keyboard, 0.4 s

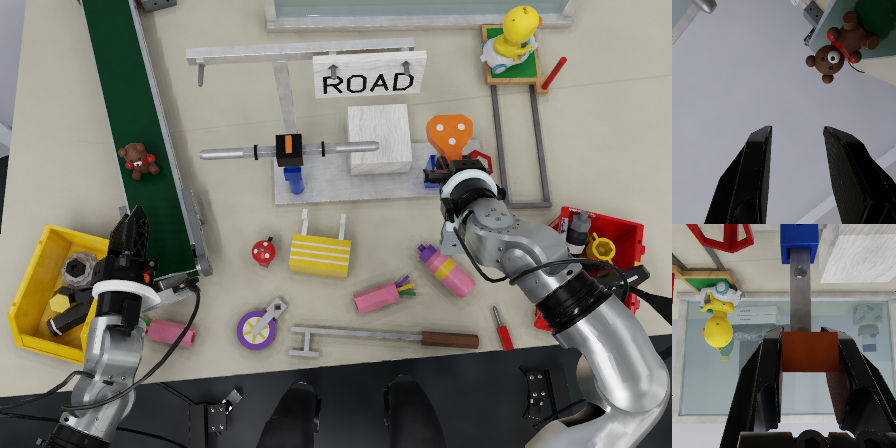R 152 674 285, -4 69 72, -100 -1 -4, 22. L -256 661 202, -4 16 99, -70 70 -14, 28. Camera 821, 0 96 28, 100 0 0

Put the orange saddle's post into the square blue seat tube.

R> d1 f10 s1 k1 e1 l1 x11 L> x1
